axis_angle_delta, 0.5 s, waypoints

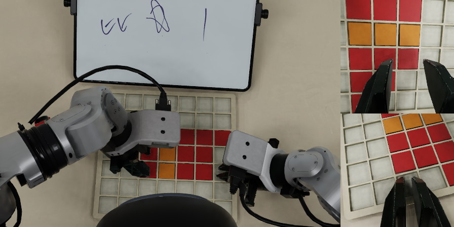R 254 -102 14, 22 68 -70, 95 -30 1, 8. L 269 19 31, -14 -37 -92, -99 6 13, 33. Camera -4 7 864, 39 -3 -92, -4 -100 2

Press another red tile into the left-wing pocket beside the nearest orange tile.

right position: -0.3 0.0 -0.3; rotation: -0.34 0.94 0.05 1.5; gripper: 0.8
left position: -0.4 -0.4 -1.5; rotation: -0.07 0.08 0.99 0.4; gripper: 0.9
